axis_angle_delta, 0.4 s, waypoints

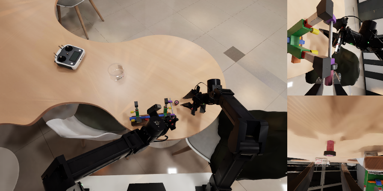R 443 -225 62, 25 67 -70, -93 36 1, 43. L 294 -132 170, 51 -70 -50, 5 -56 82, 14. Camera 48 6 877, 48 -1 -88, -3 -100 -1

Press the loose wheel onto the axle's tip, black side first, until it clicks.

right position: 0.2 0.6 -0.4; rotation: 0.45 -0.72 0.53 0.4; gripper: 4.4
left position: 0.0 0.0 0.0; rotation: 0.41 0.70 -0.58 0.2; gripper: 0.0
